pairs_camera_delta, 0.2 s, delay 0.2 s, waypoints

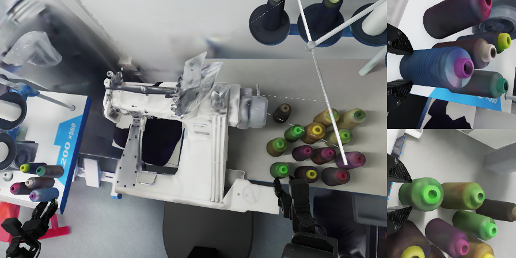R 330 188 894, 8 -41 91, 98 -14 -15, 36. L -653 333 1117, 0 -59 81, 97 -19 -14, 39. Camera 1051, -17 -20 -97

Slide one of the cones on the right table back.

R: position x=+1 y=-24 z=+46 rotation rx=+1.2 ry=-0.4 rz=-0.7 grip=-1 | L: position x=+17 y=-53 z=+7 rotation rx=+1.5 ry=-0.4 rz=-2.0
